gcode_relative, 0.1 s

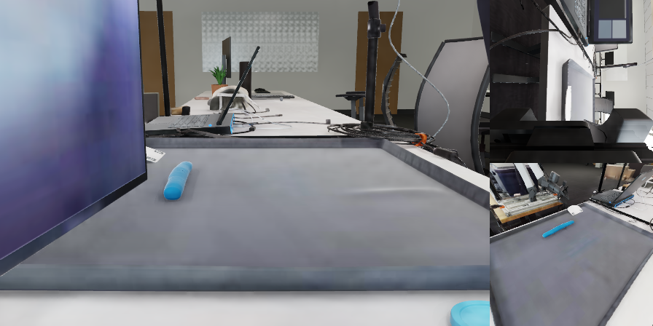R 257 180 66, 82 39 -41, 45 1 90, 52. Camera 572 -838 193, 0 98 -19, 100 0 0

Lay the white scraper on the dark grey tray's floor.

G91 G1 X3.4 Y2.0 Z-2.8 A0.0 B0.0 C0.0 S52.5
